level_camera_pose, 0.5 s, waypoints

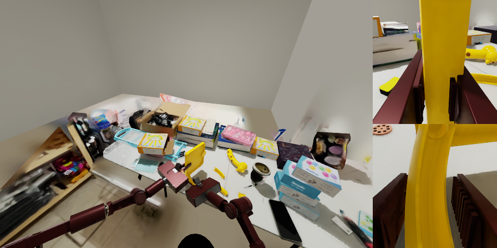R 38 668 471, -45 49 75, 86 0 52, 28. L 17 575 525, 73 0 68, 68 0 -73, 11. Base. Camera 705, 0 50 87, 100 -1 0
R509667368455549575586500552028 L504644381573500568568500427011 B500500500

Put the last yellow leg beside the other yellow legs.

R514666363455548575586501552000 L507643379575500566566495425000
